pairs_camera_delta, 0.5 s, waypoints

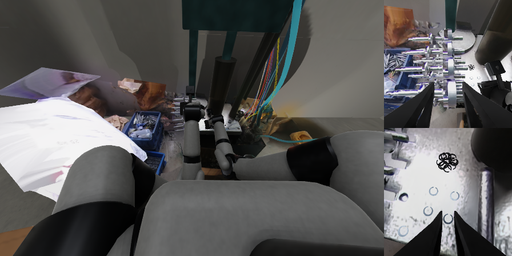R 124 -23 847, -19 9 98, 97 -16 20, 17. L -12 -121 628, -3 -28 96, 100 1 3, 41. Base. Camera 605, 3 -69 -72

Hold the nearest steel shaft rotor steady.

R: position x=+7 y=-22 z=-34 rotation rx=-3.9 ry=-13.9 rz=+16.4 grip=-4 | L: position x=+0 y=+0 z=+0 rotation rx=+0.0 ry=-0.1 rz=-0.1 grip=+1 | base forward=+0 left=+0 turn_left=+0.0
